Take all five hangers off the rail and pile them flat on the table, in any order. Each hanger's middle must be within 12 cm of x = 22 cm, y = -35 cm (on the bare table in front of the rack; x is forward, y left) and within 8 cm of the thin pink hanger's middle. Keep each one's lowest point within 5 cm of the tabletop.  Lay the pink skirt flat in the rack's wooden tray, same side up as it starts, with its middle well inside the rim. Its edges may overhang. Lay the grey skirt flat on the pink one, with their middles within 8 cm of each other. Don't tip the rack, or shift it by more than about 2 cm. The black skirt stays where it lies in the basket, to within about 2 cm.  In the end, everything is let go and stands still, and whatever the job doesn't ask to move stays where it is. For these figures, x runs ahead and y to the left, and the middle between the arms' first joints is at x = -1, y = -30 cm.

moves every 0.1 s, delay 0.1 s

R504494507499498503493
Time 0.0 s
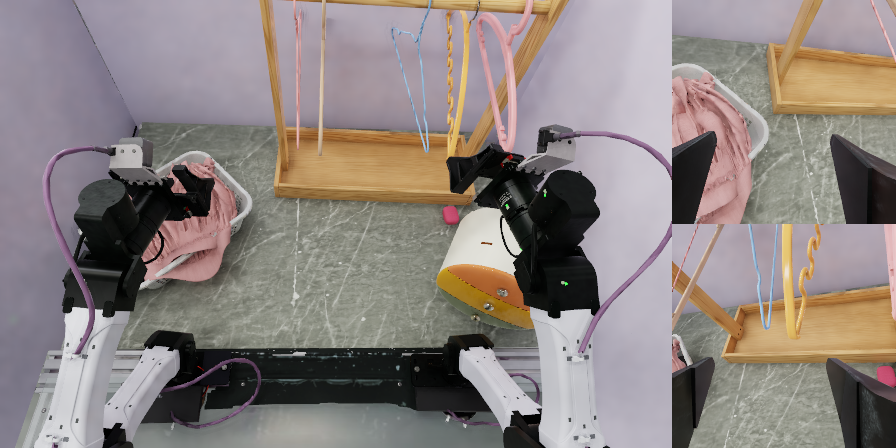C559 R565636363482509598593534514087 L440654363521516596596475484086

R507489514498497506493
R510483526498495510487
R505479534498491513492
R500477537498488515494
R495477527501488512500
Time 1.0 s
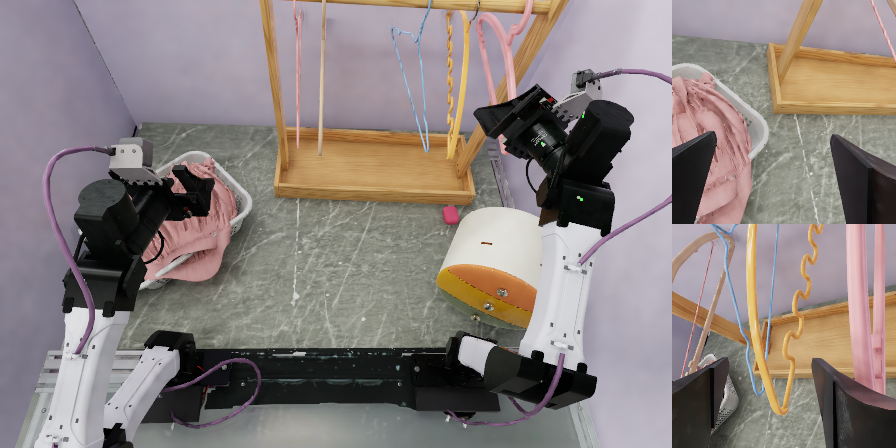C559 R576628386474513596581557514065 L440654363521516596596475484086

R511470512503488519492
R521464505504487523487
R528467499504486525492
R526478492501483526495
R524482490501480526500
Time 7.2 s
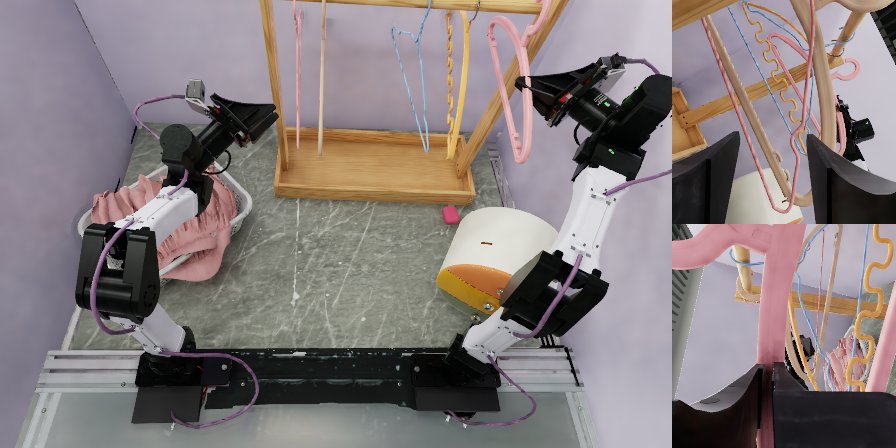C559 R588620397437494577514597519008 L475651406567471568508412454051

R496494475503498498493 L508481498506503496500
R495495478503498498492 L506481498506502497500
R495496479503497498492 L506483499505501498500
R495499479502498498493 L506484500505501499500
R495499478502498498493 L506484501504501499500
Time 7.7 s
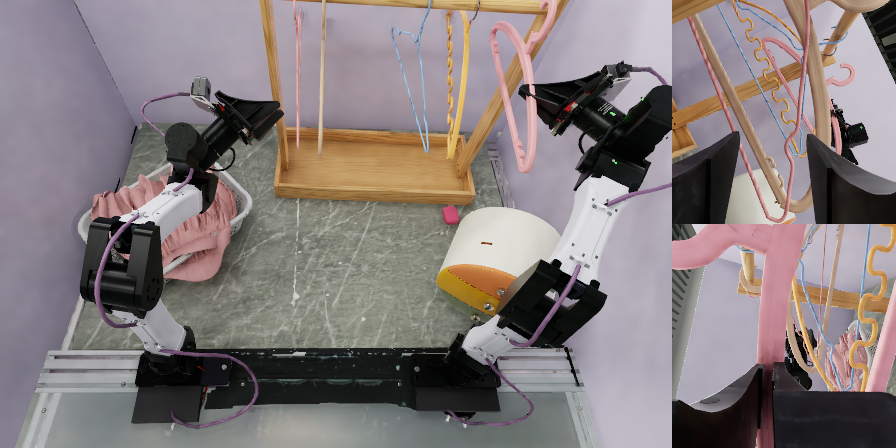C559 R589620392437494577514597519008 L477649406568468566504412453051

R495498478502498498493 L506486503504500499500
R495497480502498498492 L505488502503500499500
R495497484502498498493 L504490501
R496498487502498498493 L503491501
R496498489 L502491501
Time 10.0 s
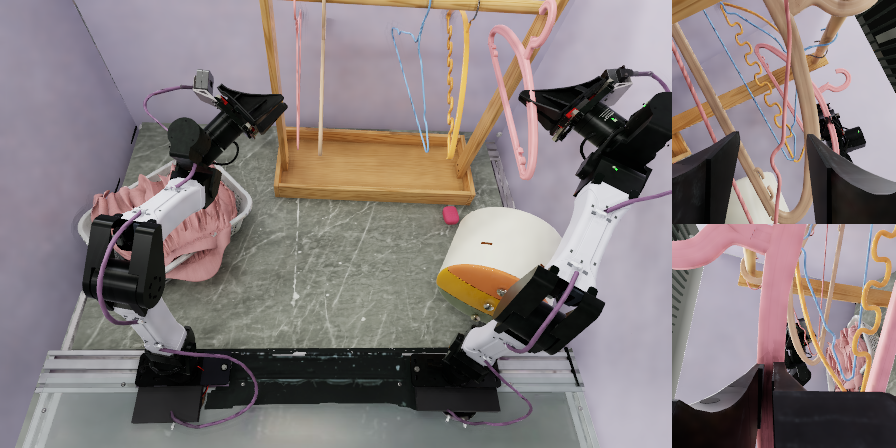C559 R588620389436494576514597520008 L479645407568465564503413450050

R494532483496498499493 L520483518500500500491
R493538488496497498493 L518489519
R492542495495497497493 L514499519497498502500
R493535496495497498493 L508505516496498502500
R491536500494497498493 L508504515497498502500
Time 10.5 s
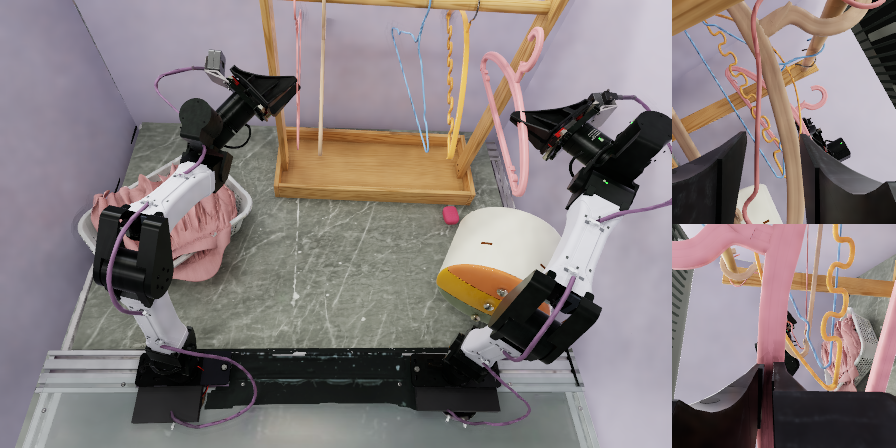C559 R588632387436498577512598512008 L486637412568462562501415448041

R490538504494497497493 L509503514498499502500
R490546509492497497493 L512500516
R494541508493498498493 L510502512
R495544511492499498493 L506505508498499502460
R495546512492499497493 L501507505498498502460
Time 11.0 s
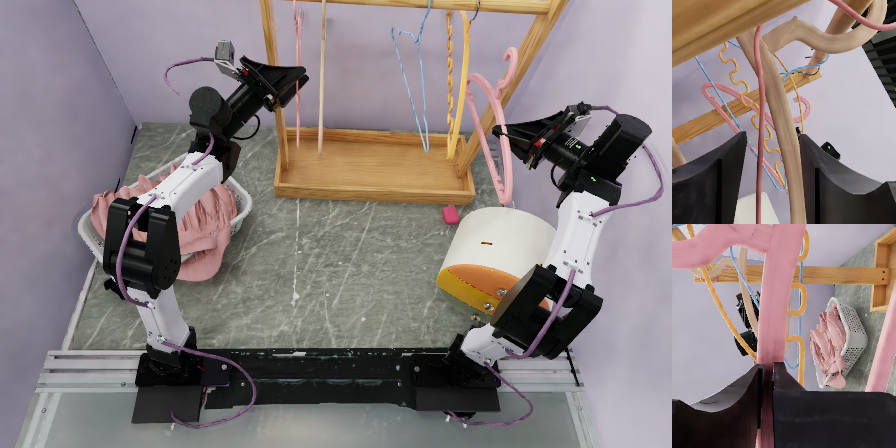C559 R585644390435506575515599505008 L490635416569463563501414448034

R492549514491498497493 L499506504498498502473
R493540510493498497493 L499505503
R493541510493499496493 L499504503
R491541511494499494493 L500505502
R488545513494499493493 L500505502
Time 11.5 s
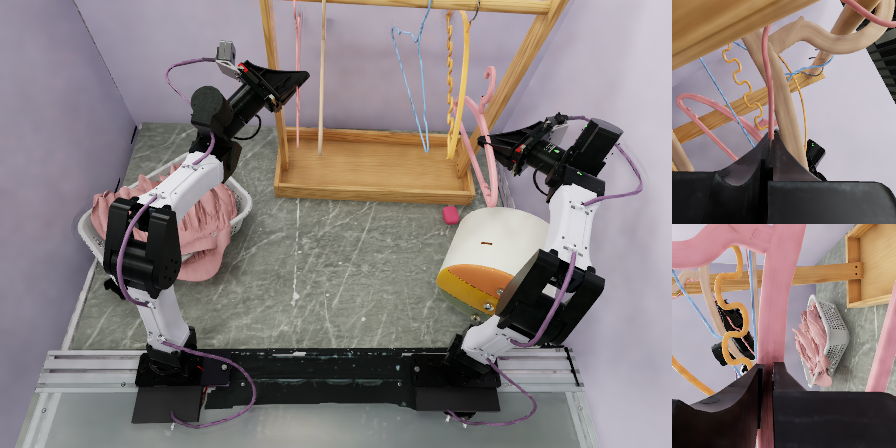C559 R583657396435516574518598495008 L490636417568464563502414449002

R490539510494499494493 L499504502
R490541509495500492493 L499505502
R489540510496500489493 L499505502
R485543512497499486493 L499505502
R480548512498499482493 L499496499
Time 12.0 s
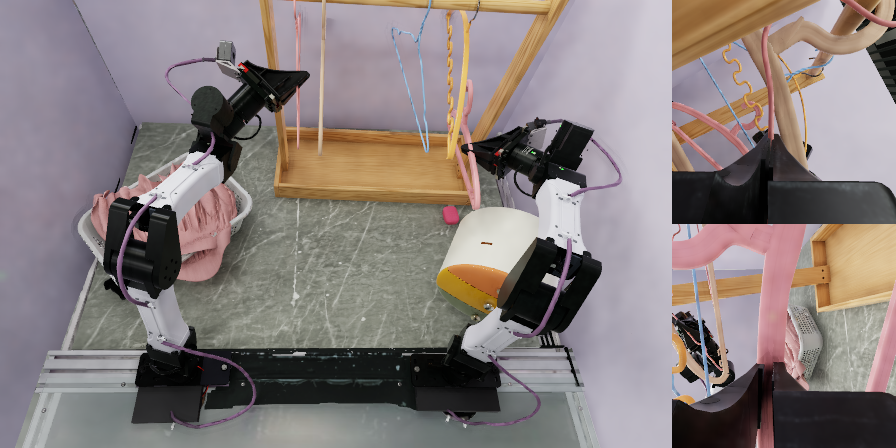C559 R579671402437527573528595489008 L490636417568464564502414449002

R478549511499499479493 L500487495
R484539506500500482493 L500486494
R484535505503498480493 L500481483
R484535504505497478493 L499476473
R480537501508495476493 L499473459
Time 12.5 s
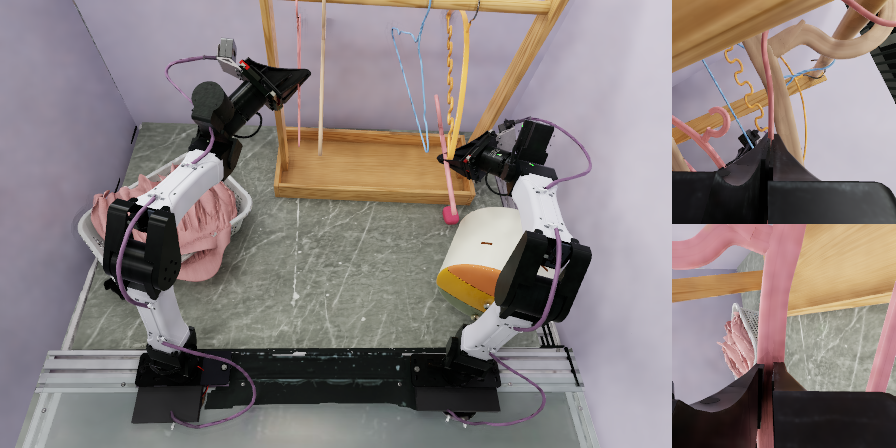C559 R570685406444542571548587486008 L491635417568467565503412452002

R476536499510493475493 L498474449503500500499
R484525500510494480493 L498482456
R487516500512492482493 L498491458
R487511500515491482493 L499498460
R487510498514491485493 L499505465
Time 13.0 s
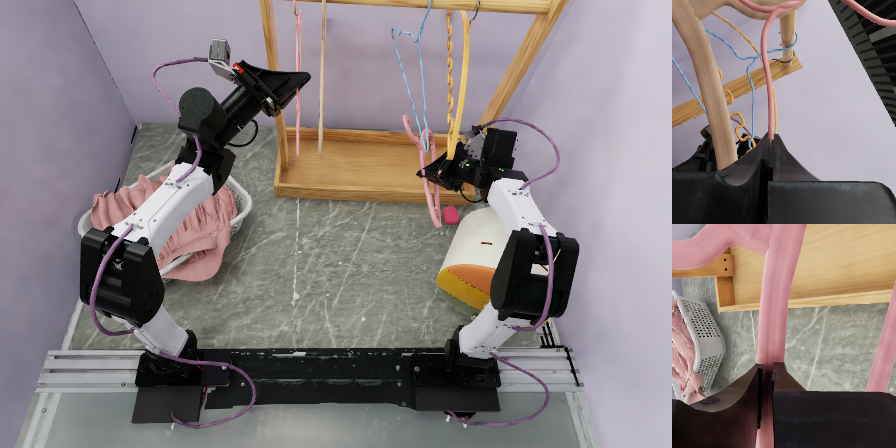C559 R561698406450553568568573494008 L491626401569465564502414450002

R481513493514487485493 L499503467
R479511492516485484493 L497499471
R477511490518482483493 L496502480
R475511488519479483493 L497503488
R476508487519478485493 L498502493
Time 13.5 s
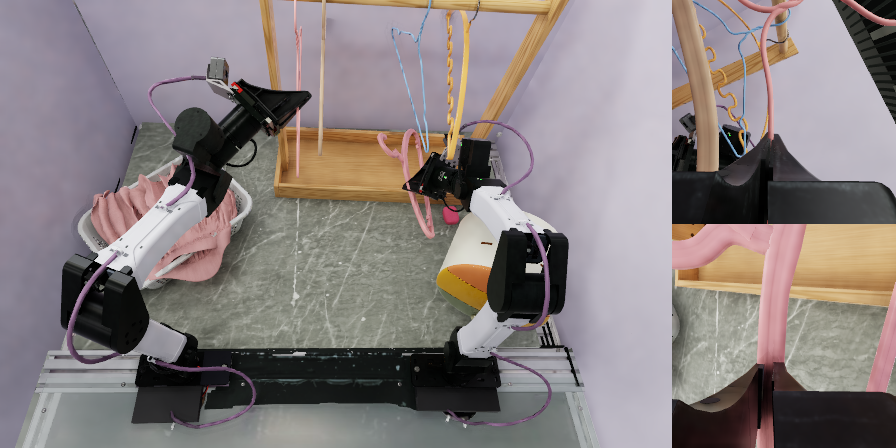C559 R553708402449558564580559511008 L492626391569465564502413451002

R478505487520477486493 L498503495
R479504485520476487493 L498503495
R479503483520475488493 L498503495
R479502481520474489493 L498503495
R479500480519472491493 L498503495
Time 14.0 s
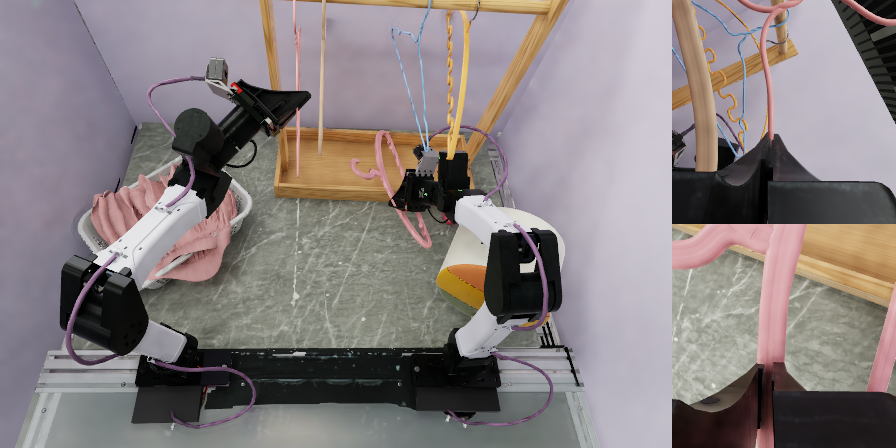C559 R545717396443560556582542539008 L492626391568465564503413451002

R479498478518471493493 L498503495
R479497477517470494493 L498501495
R480498474516470495493 L498498495
R480499470515469495493 L498495495
R481500467513468496493 L499497497
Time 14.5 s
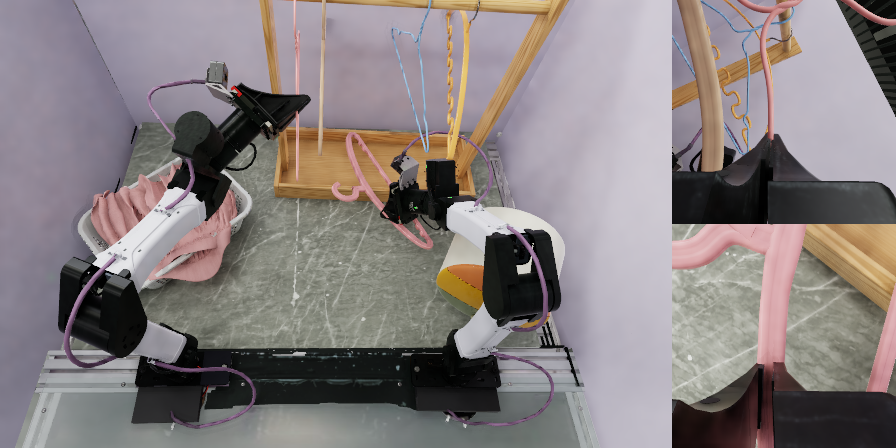C559 R539721390436560547571524566008 L491628391568466565504413451002

R482500465512468496493 L499498497
R483500464511468497493 L500498498
R484501462510468498493 L500498498
R485501461509468499493 L499497498
R485501460509468499493 L499497498
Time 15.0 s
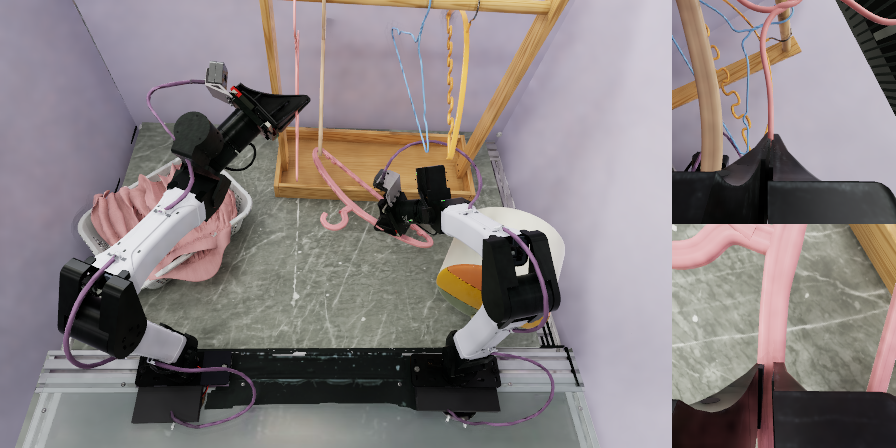C559 R534724381429563531547510588008 L491628391568466565504413451002

R486501459509468500493 L499497498
R486501458508468500493 L500497498
R486502458508468500493 L500497498
R487502457507468501493 L499497498
R487504457507468501493 L499497498
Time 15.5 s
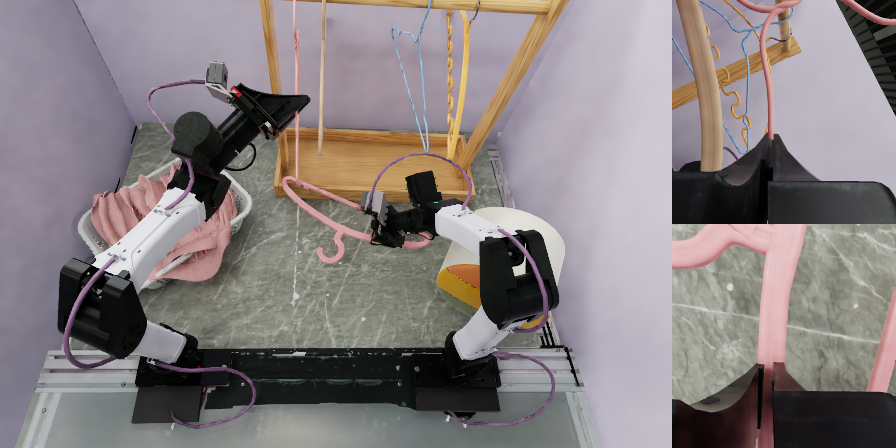C559 R531727371427567513516498599008 L491628391568466565504413451002

R487505458506468502493 L500497498
R488511457506469502493 L500497498
R488516457505470502493 L499497498
R491514464501477503493 L499497498
R493517470499482503493 L499497498
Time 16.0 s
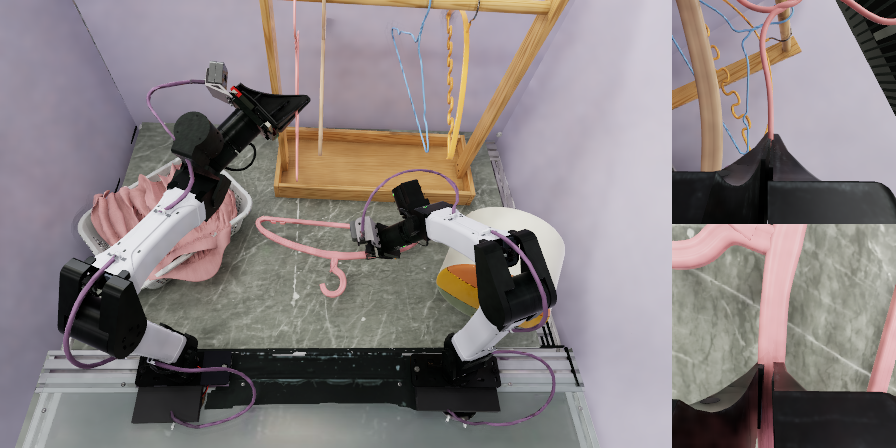C559 R528731361430571496481487597008 L491628391568466565504413451002

R495518476498487503493 L500497498
R496518477498489504493 L500497498
R495517478498491504493 L500497498
R495513482498492504493 L499497498
R494509486499494504493 L500497498
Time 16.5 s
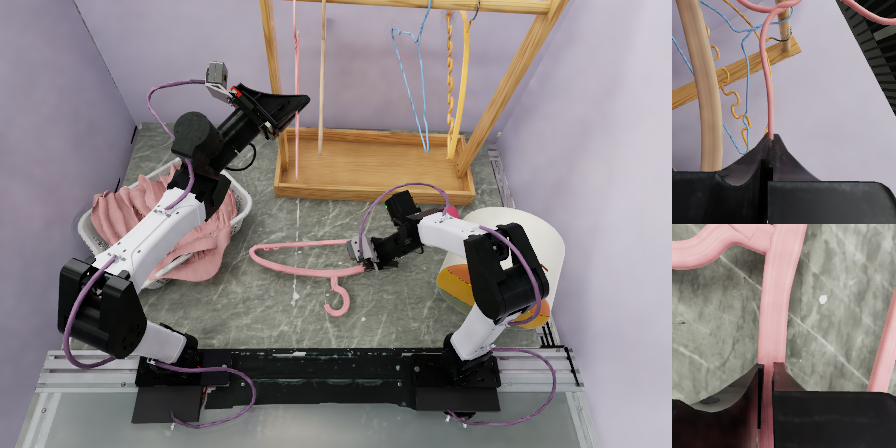C559 R527738356433573487468487594008 L491628390568466565504413451002

R495509488498495504493 L500498498
R496510487497496504493 L500498498
R498511487497497504493 L500498499
R498511487497498504493 L500498499
R498507487497498504493
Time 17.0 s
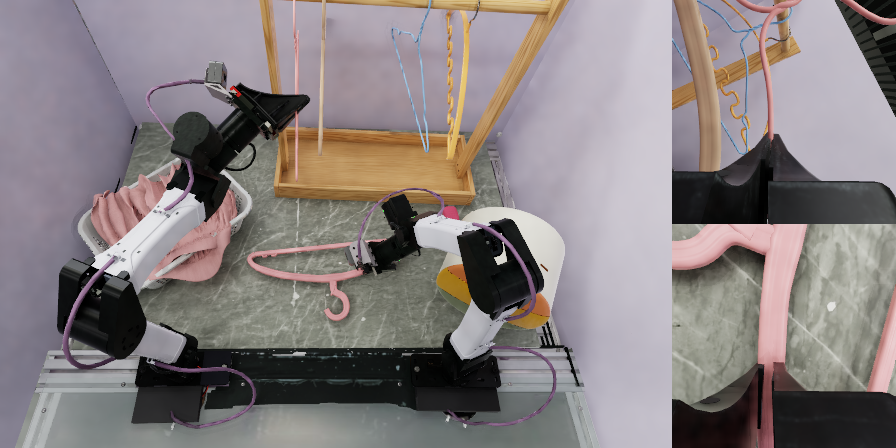C559 R527741356433573486464485592008 L491628390568466565504413451002

R497504489497498504493
R497503488496498504493
R498503488496498504493
R498503488496498504493 L500498499
R498503488496498504493
R498503487496498504493
R498503487496499504493
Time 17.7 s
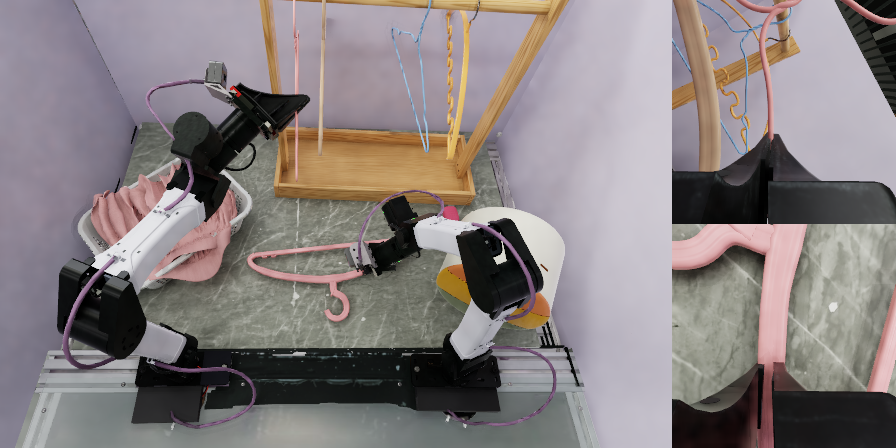C559 R526742356433573486464484592008 L491627390568466565504413450002

R498503488495499503493
R499503487495499503493
R499503487495499502493
R499503487495499502493
R499503487495499502493
R499503487495499502525
R499503487495499502525
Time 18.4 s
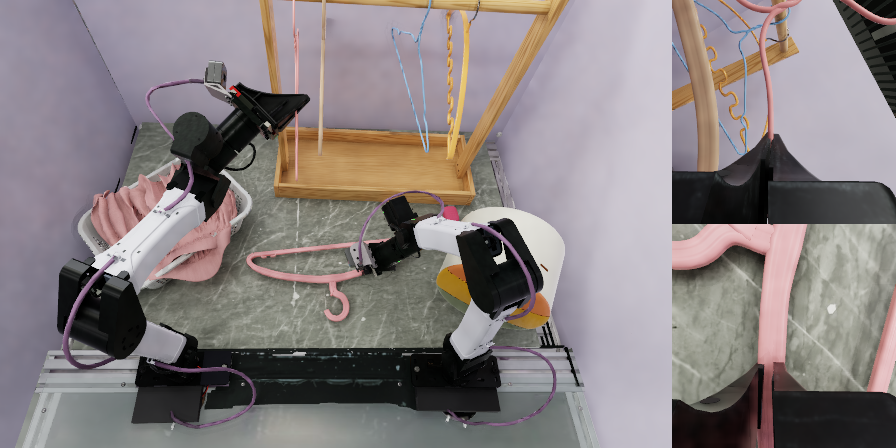C559 R526742356432572486464483592009 L491627390568465564503414450002

R500503487495499502522
R503505484493500500500
R504506485493500499500
R504506486494500499500
R504506487494500498500
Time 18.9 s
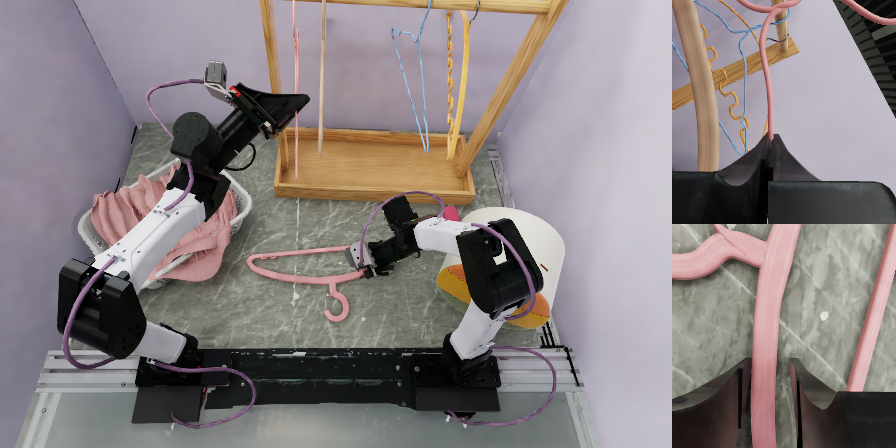C559 R525741356430570487463480591031 L491627390568465564503414450002

R505506487494500498500
R505506487494500498500
R508495488494501499500
R512484489493501499500
R513469490492504501500 L499503493501500501499
R512454493492507504500 L499506485502501501499
R507440501494509508500 L498509479502501502499
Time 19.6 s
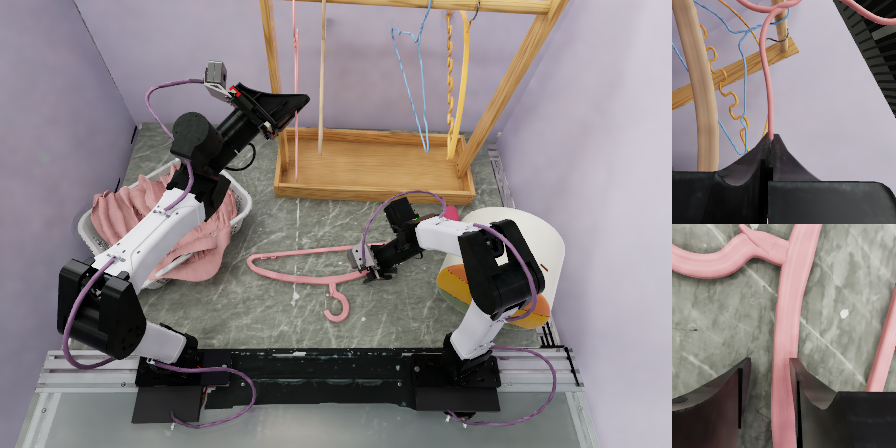C559 R527740353431570483464487592031 L491627390568465564504414450002

R502449502496507508500 L499508483
R499455499493509509500 L499507476505502503499
R497461495491511509500 L498509468508504505499
R496456495490513511500 L497514458509505508499
R496459498493511510500 L498509465509505507499
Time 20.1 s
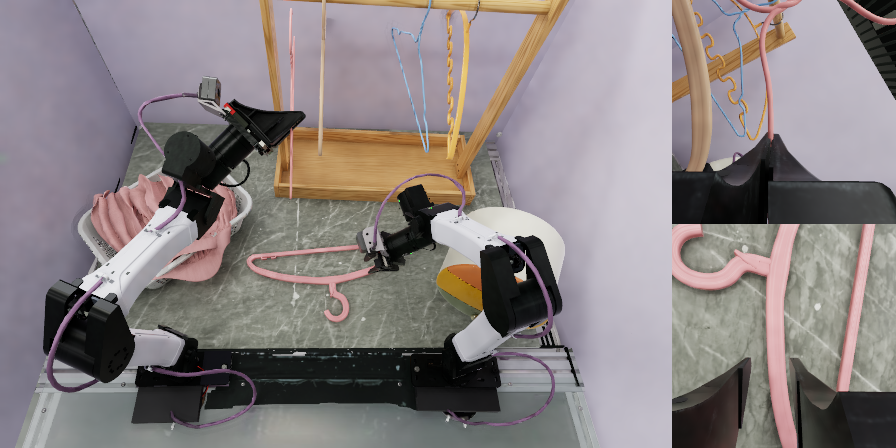C559 R528726354425564487473488595031 L489630380570464562505416445002

R496457499492512511500 L498506463511506508499
R495457500491513512500 L499509463511506510499
R495455500491514513500 L499516462511507511499
R496449501491515515500 L498516458512507513499
R497447502491516517500 L498517458513508514499
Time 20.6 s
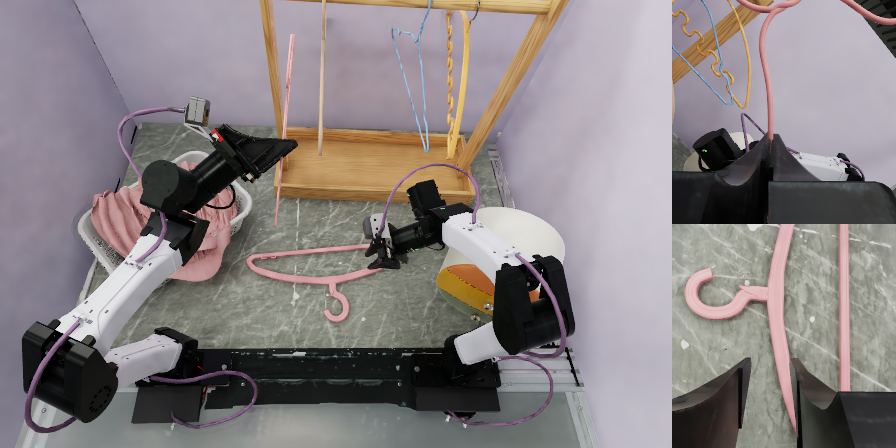C559 R527715353417556493487494599031 L487629363577461550508428431002

R498453502492515515500 L499520467510507514499
R501451501491515516500 L499525468509508515499
R503449499490516517500 L500529468509508517499
R503459498491513515500 L501530479505506515499
R506456498490513516500 L502532479506507516499
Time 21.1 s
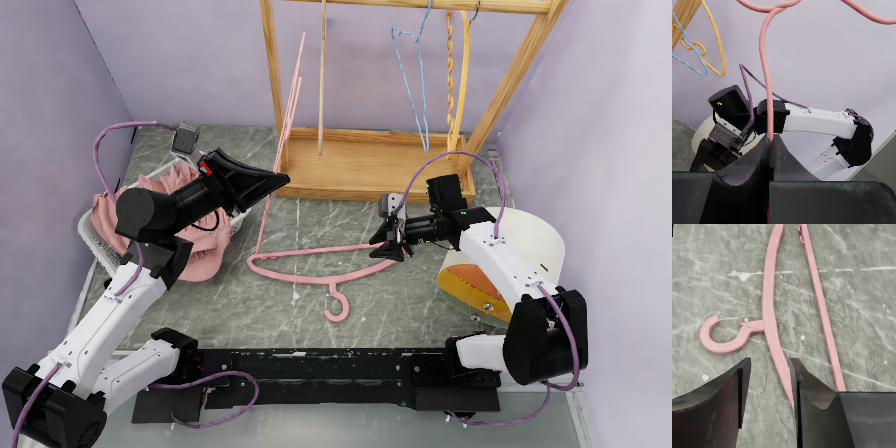C559 R528700354409542505506501600031 L485630345586462533509446416002

R508453499489513517500 L503535479507508518499
R507462499490511514500 L504535488503506516499
R510458499491512515505 L505539488504507517499
R512455499490512516505 L506542489505508517499
R511462499491510514500 L506540494502507515499
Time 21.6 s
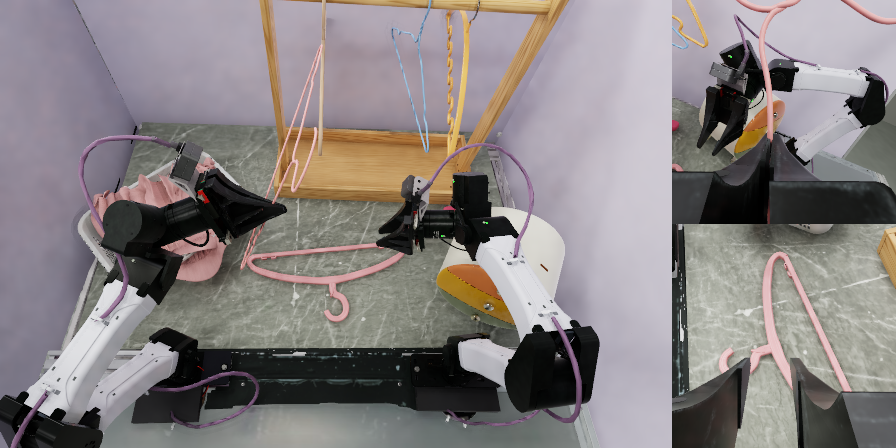C559 R531688355406529517521513597034 L485635335593471520508462408002

R514457501491511515500 L507545495503508517499
R514455501491511516500 L509549495504509518499
R513461500492509514500 L508545497502508516499
R516457502492510514506 L509550497502509517499
R518455502491510515506 L510555499503510518499
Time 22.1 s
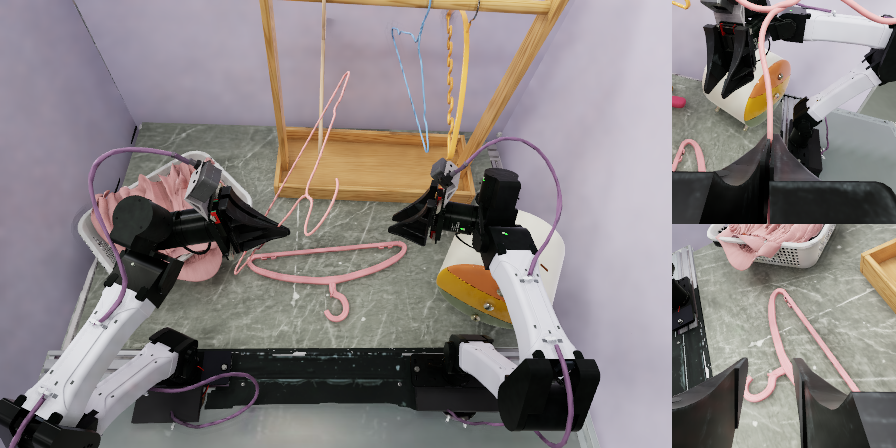C559 R537675356406516529533527590037 L486645331598484509505476403002

R516460502491509513505 L509552501501509517499
R519456503492510513500 L509555500502510518499
R520454504492510514500 L509559502502510519499
R518457504493509513500 L508553501501510517499
R521453506494510513506 L507552500503511517499
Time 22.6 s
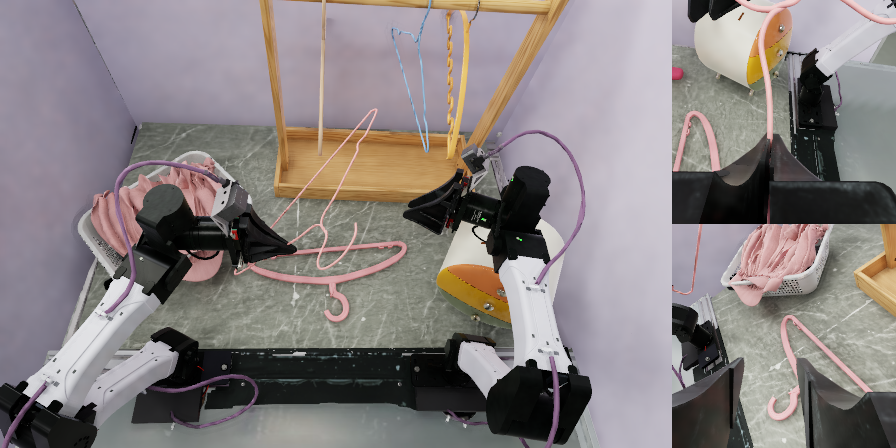C559 R544664359409506540538545581042 L489661330600502498499486401002

R521452506494509513506 L505551500504511517499
R520453506494509512500 L504548498504512515499
R523451508494509512500 L503550498504512516499
R524450510494510513500 L502552499504513516499
R524451511494510513500 L502551500504513516499
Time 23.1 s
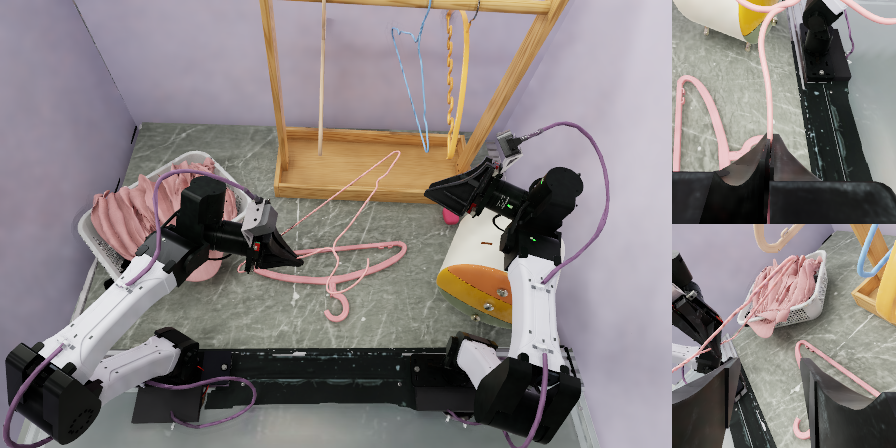C559 R552652362414497550539559571048 L492678332597521488490493401002

R524452513494510514500 L501552503504512516499
R525452514494509514500 L499553504504512516499
R525453516494509514500 L498552505503512516499
R526456519494509515500 L497551508503512516499
R525458520495510515500 L495550509503513516499
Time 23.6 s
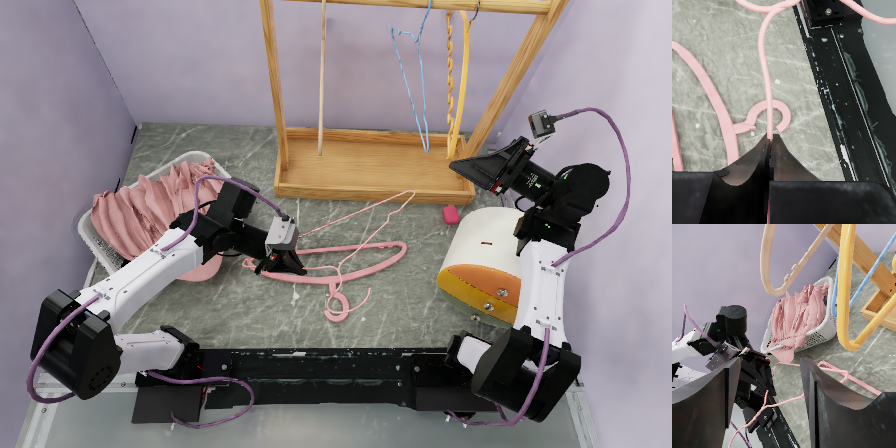C559 R561641368419491558534573559048 L493696335589539478477498403002

R525460522496510516500 L494549510503513515499
R526463526496511517500 L491548511503514515499
R526465530497511518500 L488547513502514515499
R526467532497511519500 L486544513501514515499
R523470534498511519500 L484544513500513515499
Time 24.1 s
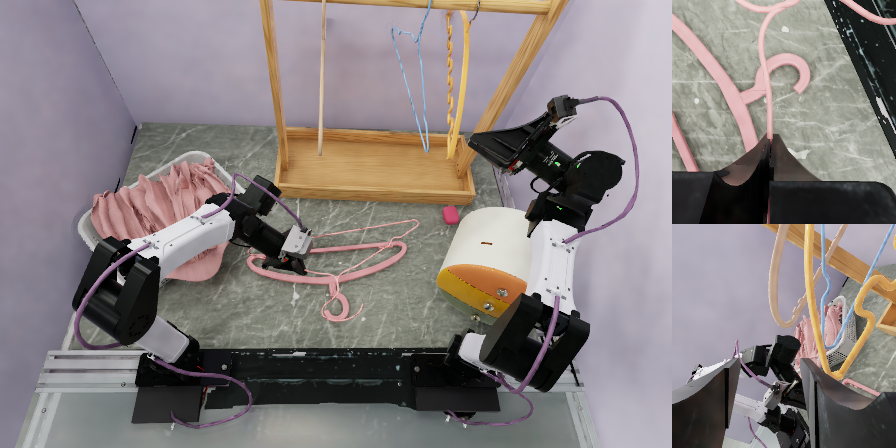C559 R569635378424486564524585547048 L493714343577555469462502408002

R521471535499511518500 L481544512500512514499
R519472535501511517500 L480544511499511514499
R515473527502510514500 L482534505497508511499
R509474523504508512500 L485531501495506509499
R505474520505507510500 L487527496494504507499
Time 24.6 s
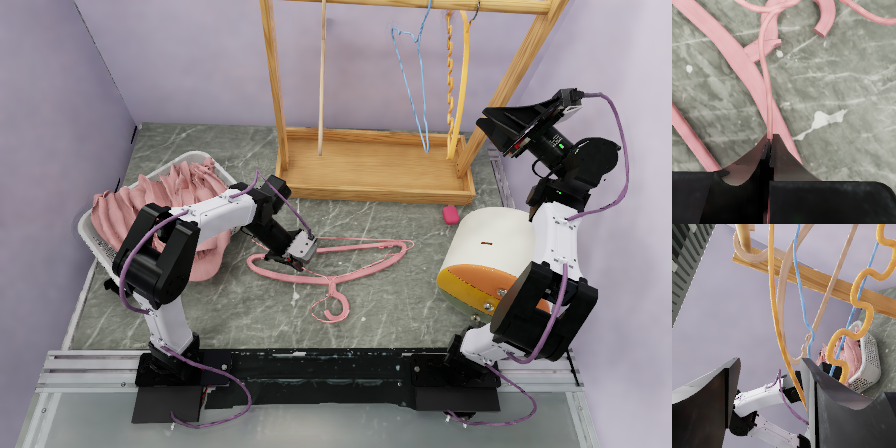C559 R575634390432479570511592538048 L490729351565568465449505414002

R503473519506507508500 L488527495493503506499
R503475517505507507500 L489526495493502505499
R504476514505507506500 L491522495493501505499
R506477510505507505500 L492517494493500504499
R505481509504507504500 L492514492492500504499
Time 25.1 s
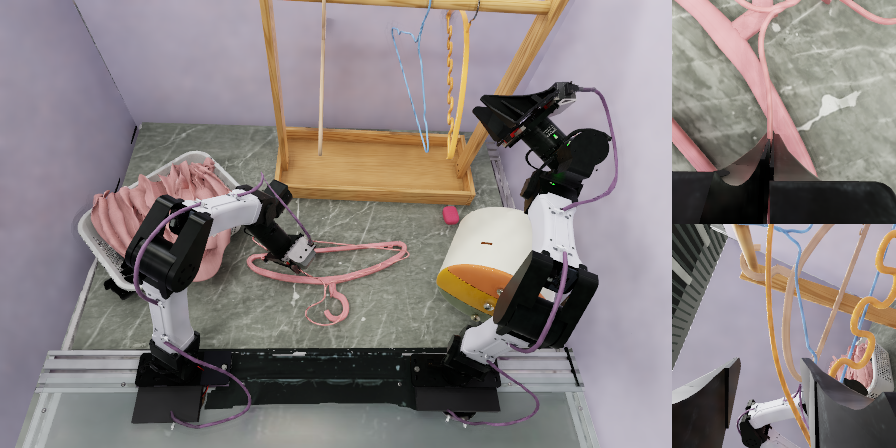C559 R575632396434475571506592538048 L488736353561571464445504417002

R505486508504506504500 L493513490491499503499
R503488508504506504500 L492514489491499503499
R503491508504506503500 L492514489490499503499
R503492507505506503500 L492514488490499503499
R504492506505506502500 L491514486489498504499
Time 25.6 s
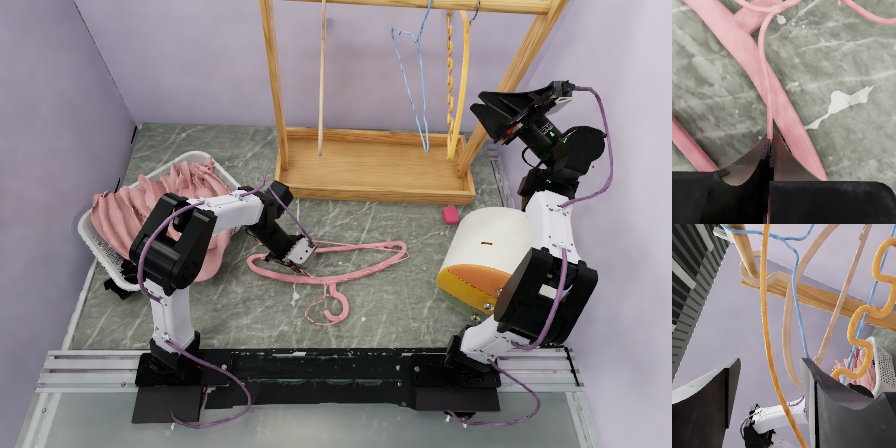C559 R574632398435474572504593537048 L488739354560571464444506417002

R505492505505506502500 L492511486490498504499
R505491504504506502500 L491509485490498504499
R505491504505506502500 L491509484489498504499
R505490503505506502500 L491509483489498504499
R505491503505506502500 L490509483488498504499
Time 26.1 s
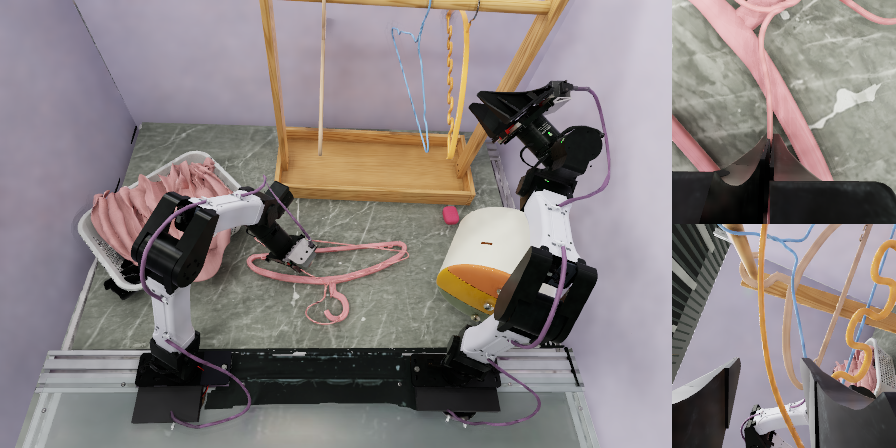C559 R574633399435474572504593537048 L488739355561572465444507417002

R506491503504506502500 L490509483488498504499
R506490503504506502500 L490509482488498504499
R506490503504506502500 L490509482488498504499
R505490503504505502500 L490509482488498504499
R505490503504505502500 L490509482488498504499
R506490503504506502500 L490509482488498504499
R505490503504506502500 L491508483489498504499
R505490502504505502500 L493505485490499503499
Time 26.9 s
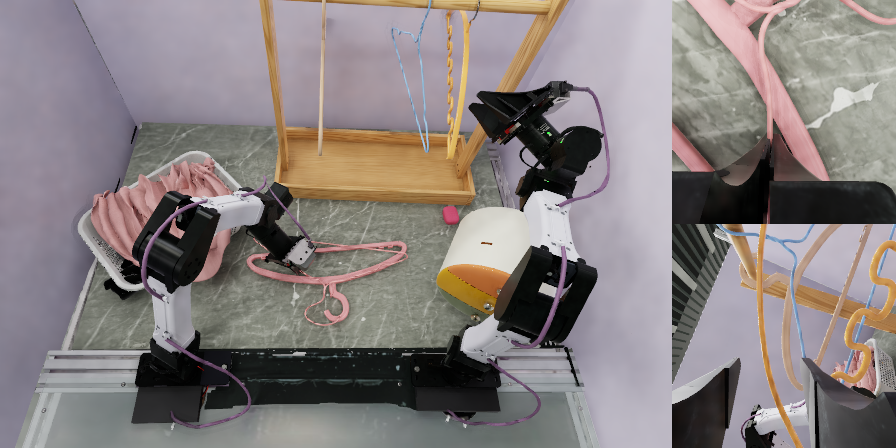C559 R574633399436474572504593537048 L487741354560571463444504417002

R505490502505505501500 L496500489493499502499
R505490502504505501500 L498498492495499501499
R505490502504505501500 L499498493495499501499
R505490502504505501500 L499498493496499500499
R505490502504505501500 L499498494496499500499
R505490502504505502500 L499498494496499500499
R505490502504505501500 L499498494496499500499
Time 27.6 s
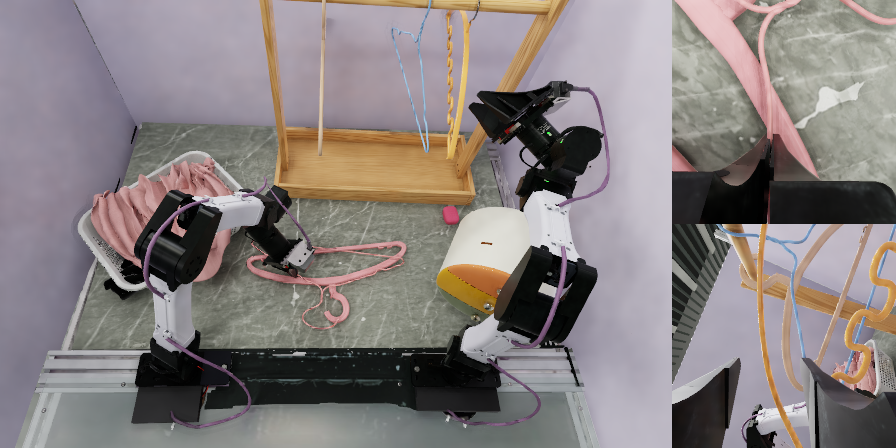C559 R574633399436473572504593537048 L486742352558571461445500417002

R504491501504504501500 L499498494496499500499
R503492500504503501500 L499498494496499500499
R503492500504503500500 L500498494496499500499
R502493500503503500500 L500498495496499500499
R502493500503503500500 L501498496
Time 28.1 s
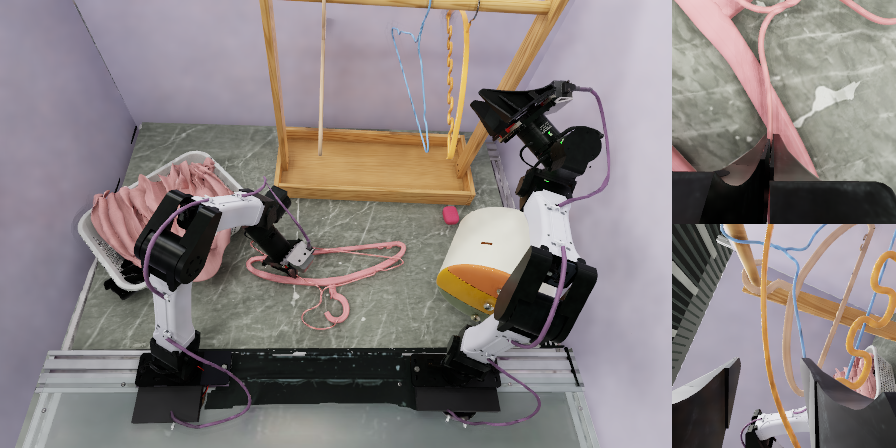C559 R574632399438472573504592539048 L486742352558571460445499417002

R502493500503502501500 L502498497
R502493499502502501500 L502498498
R502494499502502501500 L502499498
R502494499 L502499498
R502494499 L503499499
R502494499 L503499499
R502494499 L502499499
R502494499 L503498499
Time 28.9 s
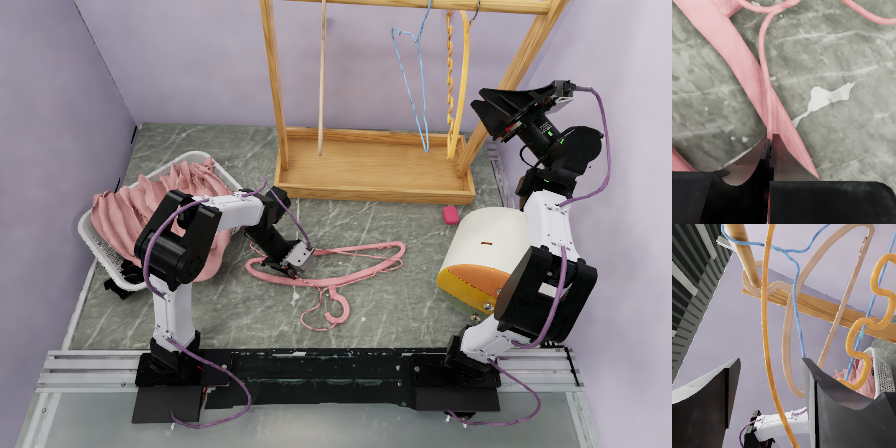C559 R575632400438472574504592539048 L485742351558571460445497417002

R501495499 L503498499
R500495498 L503498499
R500496498 L503498499
R500496498 L503498499
R499496498 L502498499
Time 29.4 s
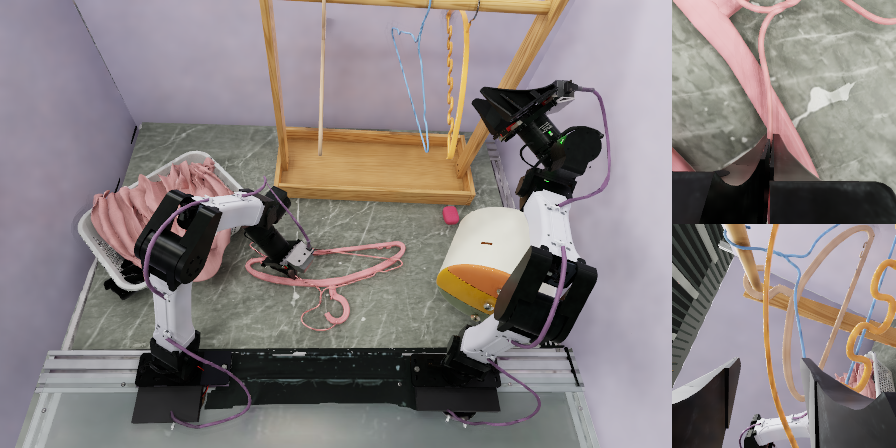C559 R575631400440471574504592539048 L485742351558571459445497416002

R499496497 L502499499
R499496497
R499496497
R499496497
R492491505501500500495 L501499501501501500531
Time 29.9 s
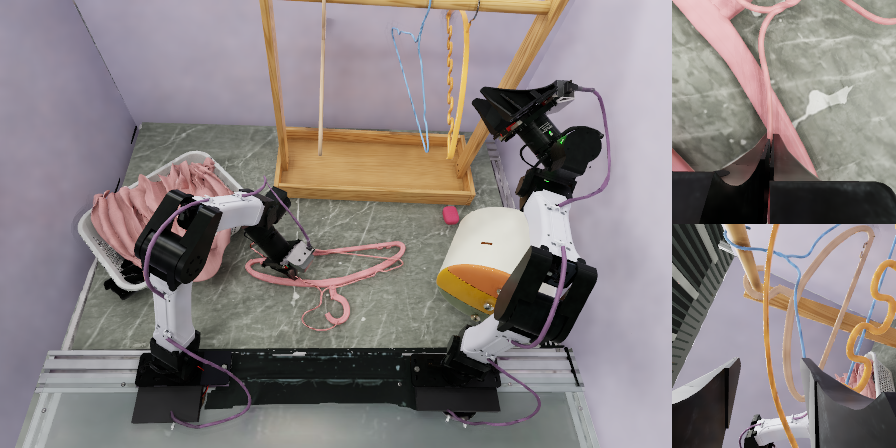C559 R575631400440471574504592540048 L486742351558570459446496416002

R485486513501500500495 L501500501501501500531
R479483520501500499494 L501500501501501500526
R479483525
R484491529 L497489504501500500500
R488497531497502500500 L494477506500499499500
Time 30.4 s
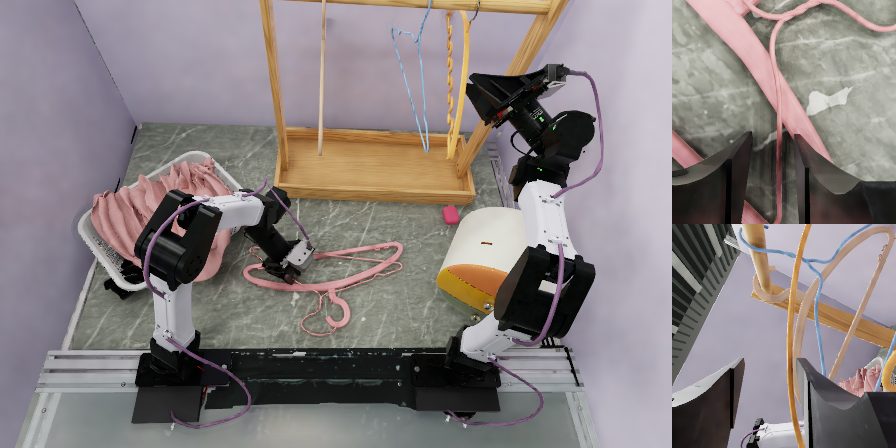C559 R568625403438468572504590543041 L486742350559570459446496416032

R493502525497502500460 L495463509499494497500
R497502516497502500460 L497451513498490495500
R501502509498502500472 L499448513499489494500
R501500506500501499495 L505448511497485492500
R500499504501501499495 L508452509495481490500
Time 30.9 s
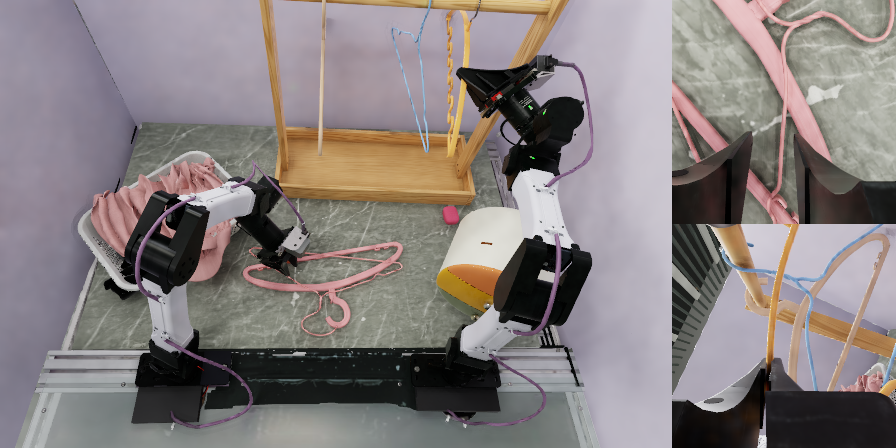C559 R565625409439470574503592540005 L484731353564566461453494412032

R500499504501501499495 L511456508492478489500
R500499504 L512457510491476488500
R499493500 L512459512491476488500
R499486496 L511459515490476487500
R498479489 L509456518490476486500
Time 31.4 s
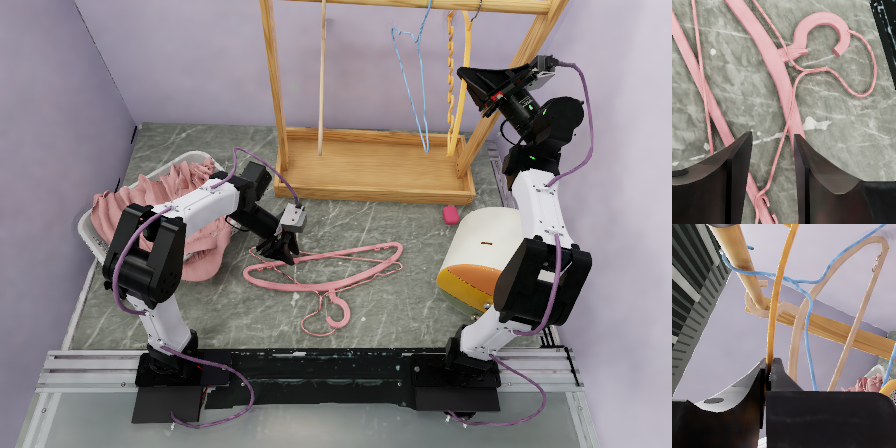C559 R566625410440470574503592540005 L487718355579555472477485404032

R497473482 L507453521490476485500
R495471469 L505451522490477485500
R494469459503500498495 L504449523490477485500
R494474449504500498495 L503448524491478484505
R495486447 L501448524491479484505
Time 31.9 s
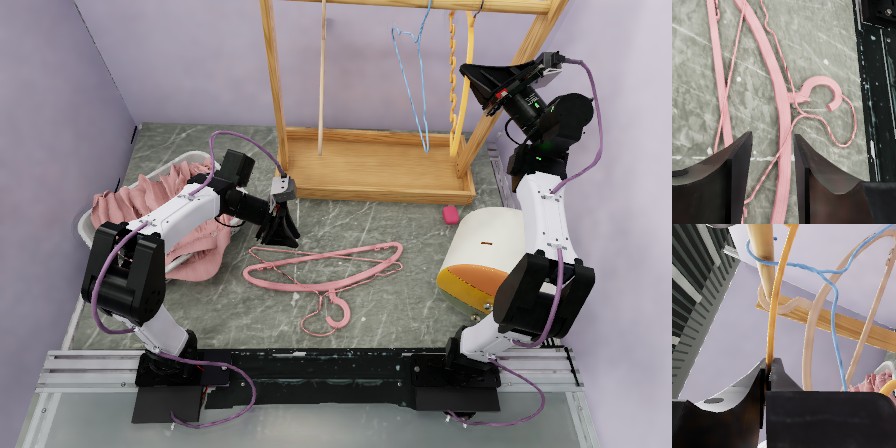C559 R564618403440470574504592540005 L488705361591540490502470405032

R496498462 L501458520495485487500
R498505473497499499495 L500456522495485487500
R498508480497498500495 L499454523494484487500
R499510486496498500495 L497449525492481485506
R498506489497497499495 L495442527493480484506
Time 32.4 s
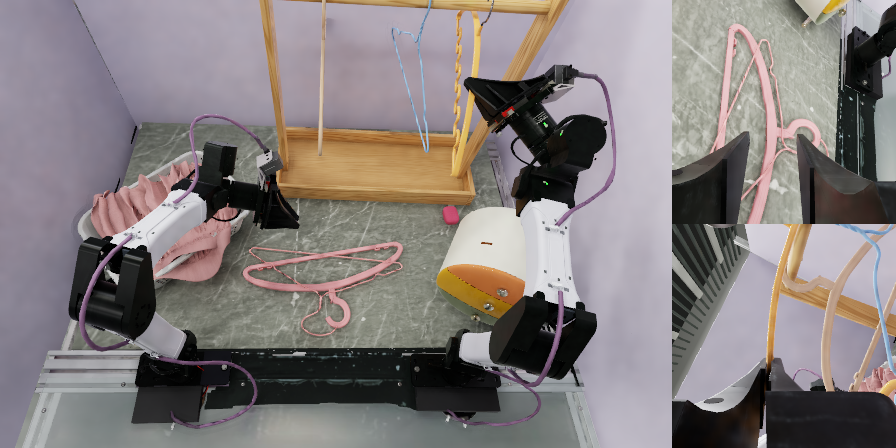C559 R562616389441469574505591542005 L488693367596527504517453414037

R499500492499497499495 L495440528493480482508
R499501494 L495440529493480482500
R499501495 L494440530492479482506
R499501495 L494439531492478482500
R499500495 L493437532493477481500
